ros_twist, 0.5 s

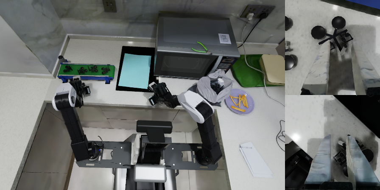R 368 -16 44, 49 42 -76, 64 -77 -1, 23. L 418 462 37, 74 20 -64, 25 -97 0, 28. Camera -105 49 970, 46 0 -89, 3 -100 2

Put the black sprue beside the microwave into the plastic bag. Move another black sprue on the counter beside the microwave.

right_twist: {linear: {x: 0.000, y: 0.000, z: 0.000}, angular: {x: 0.00, y: -0.01, z: 0.01}}
right_gripper: {position: 0.000}
left_twist: {linear: {x: 0.001, y: 0.000, z: 0.001}, angular: {x: 0.00, y: 0.00, z: -0.01}}
left_gripper: {position: 0.000}
